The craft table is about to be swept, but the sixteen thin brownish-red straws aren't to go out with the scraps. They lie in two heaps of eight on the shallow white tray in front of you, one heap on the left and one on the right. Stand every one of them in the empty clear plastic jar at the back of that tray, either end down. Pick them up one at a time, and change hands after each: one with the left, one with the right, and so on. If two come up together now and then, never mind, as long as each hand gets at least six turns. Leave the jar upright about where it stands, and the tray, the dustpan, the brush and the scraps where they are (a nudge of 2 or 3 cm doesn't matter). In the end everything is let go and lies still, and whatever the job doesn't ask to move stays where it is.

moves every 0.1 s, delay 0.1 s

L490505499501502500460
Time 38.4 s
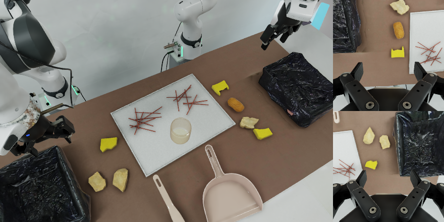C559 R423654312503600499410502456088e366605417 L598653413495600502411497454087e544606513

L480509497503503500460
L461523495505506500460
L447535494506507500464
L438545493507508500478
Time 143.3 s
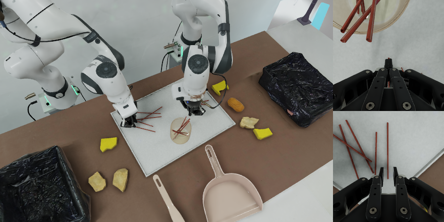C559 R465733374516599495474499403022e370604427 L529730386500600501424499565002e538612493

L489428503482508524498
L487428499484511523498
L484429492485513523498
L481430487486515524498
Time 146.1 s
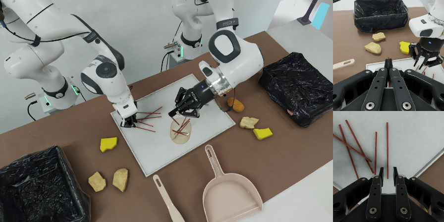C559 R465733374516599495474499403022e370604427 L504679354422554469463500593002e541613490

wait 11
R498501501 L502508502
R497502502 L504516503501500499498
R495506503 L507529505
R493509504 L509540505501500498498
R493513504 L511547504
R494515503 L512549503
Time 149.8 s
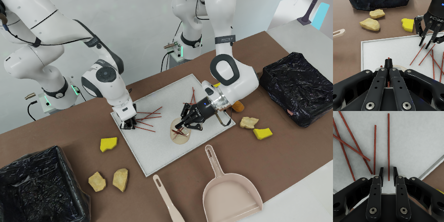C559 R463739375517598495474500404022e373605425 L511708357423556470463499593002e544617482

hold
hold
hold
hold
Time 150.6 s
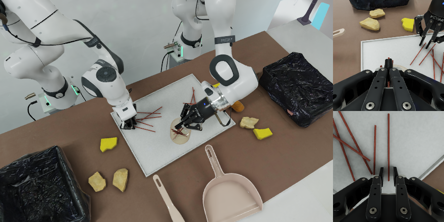C559 R463739375517598495474499403022e373605425 L511709357423556470463499593002e544617482

R499502500501500500478 L500499500500500500518
R499499501501500500494 L500499500500500500506
R499499502
R499499502
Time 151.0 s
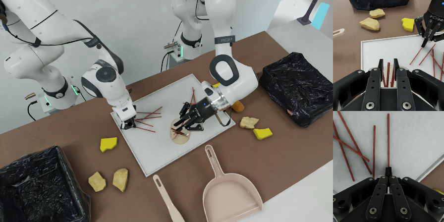C559 R463739374517598495474499404002e373605425 L511709357423556470463499593021e544617482

R499499502
R499499502
R499499502
R499499502
R499499502
R499499502 L503491505501500498500
R499499502 L506483509501500496500
R499492502501500501499 L512477518502500493500
R499485502501500502499 L518475527504501490500
R500473501504500510499 L523480536506501488500
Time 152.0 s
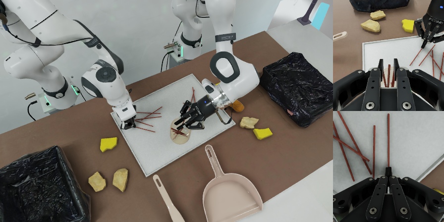C559 R463739375516599495474500404002e373605425 L512704358425558470463501593021e543615485

R501460499505501517499 L525485542506501488500
R506445495508505521499 L526493545507501488500
R512435488508509522499 L526498547507501488500
R519431483510518518499 L525502547507501487500
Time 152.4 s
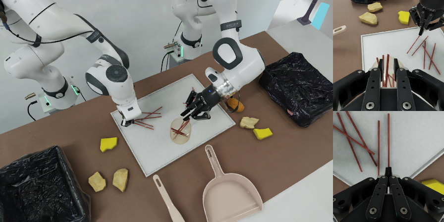C559 R462728377497600506470505405002e373605424 L519700366431567472464502593021e543611494

R525433479511525514499 L525504547507501487500
R530441476513532507499 L525506547507500487500
R535446477515537501499 L525508546507500487500
R536452479517540498499 L526511545507500487500
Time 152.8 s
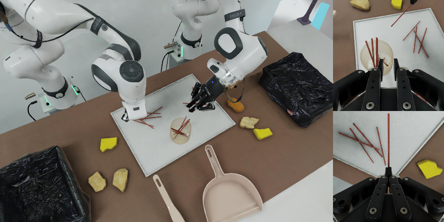C559 R468709373491597521444512418002e377607419 L526701376439576477466502594021e542608501

R536453481517542498499 L526512544506500487500
R537455484519543499499 L526515542506500487500
R539457487520543500499 L526516542506499487500
R541460489522542502499 L526518541506499488500
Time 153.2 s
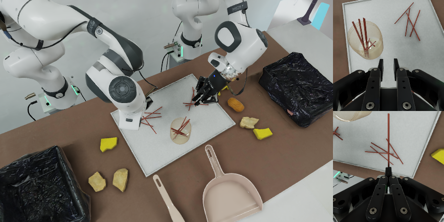C559 R476699369505593538418526448002e380608413 L531704385446582480467501595021e542607507

R542462489524541504499 L526519541505499488500
R544465491527540506499 L525521540505500488500
R546467492528538507499 L525522540505500488500
R549470496529536508499 L523524538505500488500
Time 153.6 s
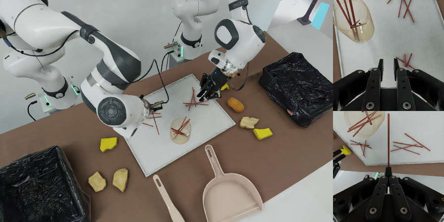C559 R488689368523581554405531495002e383611407 L538710394454587484468500595021e541606512

R551472499530534509499 L523526537504499489500
R555475505530530509499 L521529535504499490500
R557478510529526510499 L520531534504499490500
R556483514524520509499 L519534532503500492500
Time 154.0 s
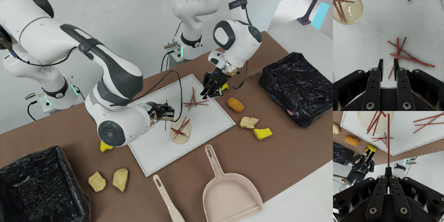C559 R503683369539564566409518537002e387616400 L543719402461591487468500595021e541605514

R555487518520515507499 L517536529503500493500
R547490516513510505499 L514532524502501495500
R539492514508507503499 L512529519501502496500
R526491508504504502499 L509519512501502497500
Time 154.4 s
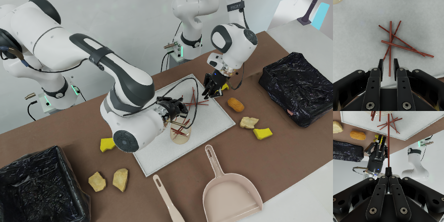C559 R517682375546553572415502553002e393620397 L547729410466593488467500594021e541605515

R517490503502503501499 L507512506
R511490500 L505507503
R508490499 L505506501
R508491499 L505506501
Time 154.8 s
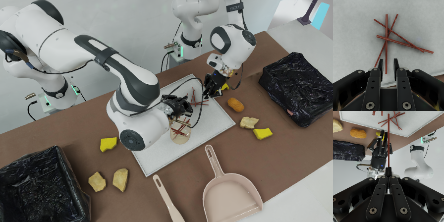C559 R520681376546552572416500554002e394621396 L548731411466593489468500595021e541605514

R508491499 L504506501
R507493500 L504505501
R505496500 L503504501
R503499500 L502502501
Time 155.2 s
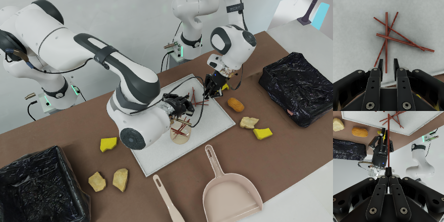C559 R521679375547552572416500555002e395621396 L548732411466594489468500595021e541605514

hold
hold
hold
hold
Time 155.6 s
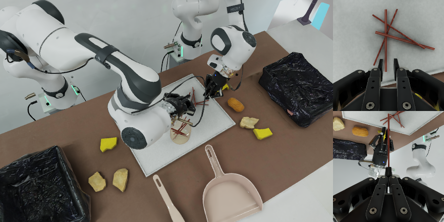C559 R522679375547552572417500555002e395621396 L549733411467594490469500595021e541605513

L499498499
L499498499
L499498499
L499498499
hold
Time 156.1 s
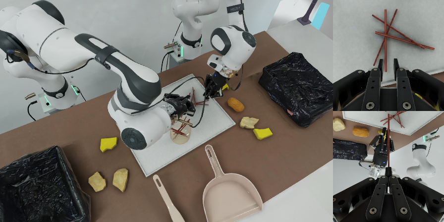C559 R522679375547552571417500555002e395621396 L549733411467594490469500595021e542605513

hold
hold
hold
hold
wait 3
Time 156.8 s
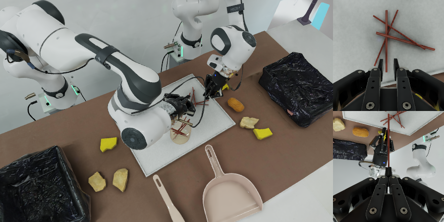C559 R522679375547552571417500555002e395622396 L549732411467594490469500595021e542606513

R498508500 L500504500
R497516498 L501509500500499500500
R495528496 L501513500
R494539495 L501516500
R493546494 L500517500
R494549493 L499517500
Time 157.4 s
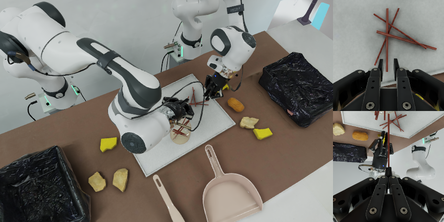C559 R520687374547552572417499555002e396623395 L549734411468594490468499595021e542606512

R494546493 L498514500
R494540494 L498512500
R495530496 L498509500
R495524497 L498508500
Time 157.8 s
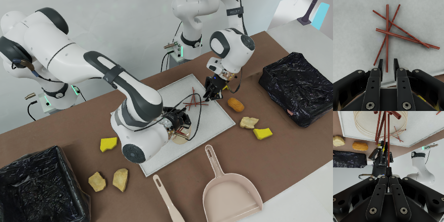C559 R519698372546552572417498555002e398625392 L550736411469594490468499595021e542606510

R496520497 L498508500
R496519497 L498508500
R496516498 L498508500
R496515498 L498508500
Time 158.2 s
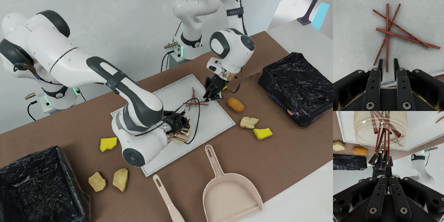C559 R518703371546552572417498555002e398627391 L550737411469594490468499595021e542606510

R496514498 L497508500
R496514498 L497507500
R497512498 L498505501
R497511498 L499503500
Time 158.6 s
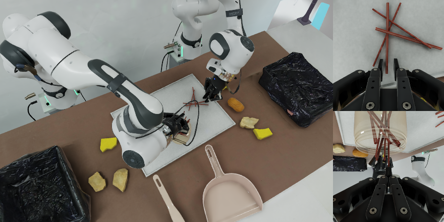C559 R518706371546552572417498555002e399627391 L549738411468594490467499595021e542606509

R497511498 L499501500
R497509498 L499501500
R497508499
R497506499
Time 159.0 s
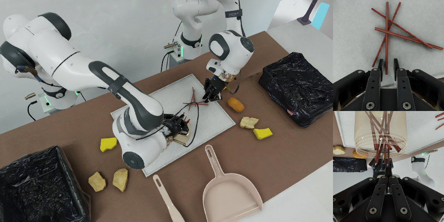C559 R518707370546552572417498555002e399628390 L549739411467594489468500595021e542606509

R497505499
R497505499
R497505499
R498504500
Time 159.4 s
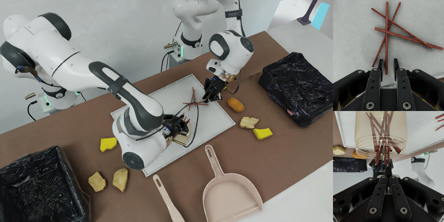C559 R518708370546552571416499555002e399628390 L549739411467594489468500595021e542606509

R499502501
hold
R501499502
R500499501
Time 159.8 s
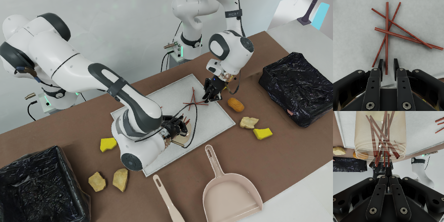C559 R517709370547552571417500555002e399628390 L549739411467594489468500595021e542606509

R500499501
hold
hold
R499499500499500501526 L500501500500500500479
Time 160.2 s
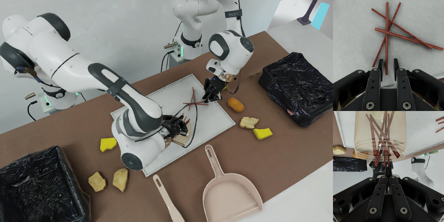C559 R517709370547552572417500555002e399628390 L549739411468594489468500595021e542606509

R499499500499500501526 L500501500500500500479
R499499500499500501525 L501501501500500500481
R499499500499500501512 L501498501
L502498501
